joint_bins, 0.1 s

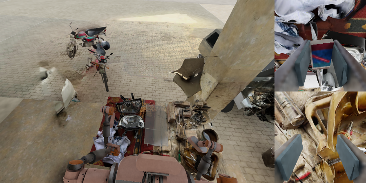R joints 110 -84 -73 -121 6 125 29, 376 -416 138, 32 0 -95, -65 -73 -22, 46. L joints -119 -106 93 -110 3 132 -98, 484 320 186, 12 -20 -97, 99 3 12, 25. Camera -68 79 1250, 69 4 -72, 9 -100 3

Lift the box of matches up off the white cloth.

128 128 128 128 128 128 128 151 125 127 145 134 116 120 110 70
